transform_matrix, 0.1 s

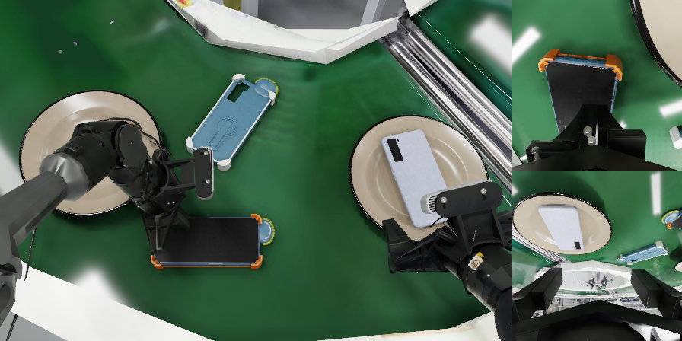R 280 -197 192, 62 26 -74, -40 92 -1, 83. L 281 140 50, -7 -34 -94, 97 19 -14, 0. Camera 11 8 871, 41 3 -91, 14 -99 3
right matrix: -0.676 -0.398 0.621 0.280 -0.297 0.918 0.264 -0.197 -0.675 -0.006 -0.738 0.192; gripper: 0.083
left matrix: -0.223 0.972 -0.068 0.281 0.922 0.188 -0.338 0.140 -0.316 -0.138 -0.939 0.050; gripper: 0.000

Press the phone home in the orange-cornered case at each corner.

right gripper: 0.084
left matrix: -0.207 0.972 -0.112 0.264 0.931 0.161 -0.328 0.149 -0.300 -0.172 -0.938 0.042
